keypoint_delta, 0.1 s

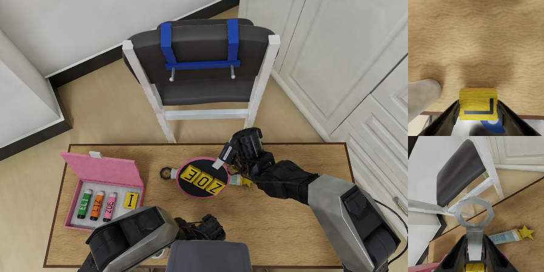R 57 765 285, -32 78 54, 80 53 -30, 22. L -57 931 30, 0 100 0, 100 0 3, 52. Camera 1276, -2 91 41, 100 2 0

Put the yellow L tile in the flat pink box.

R495474505514493513496477528 L501499500486500502518501502
